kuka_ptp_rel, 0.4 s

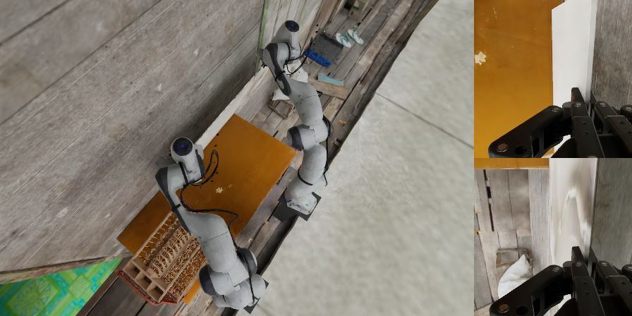R joints -29 18 -10 -63 14 98 51, 593 -715 533, 34 -4 -94, 94 1 34, 7. L joints -41 6 11 -80 7 104 58, 583 24 525, 32 -3 -95, 95 1 32, 6. Camera 119 186 1576, 22 -30 -93, -80 -60 0

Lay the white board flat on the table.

R: PTP_REL {A1 0.29, A2 -0.39, A3 -0.33, A4 -0.64, A5 0.14, A6 0.40, A7 -0.09}
R: GRIP(0.2)
L: PTP_REL {A1 0.75, A2 0.31, A3 -0.73, A4 0.50, A5 0.02, A6 -0.38, A7 0.11}
L: GRIP(0.1)
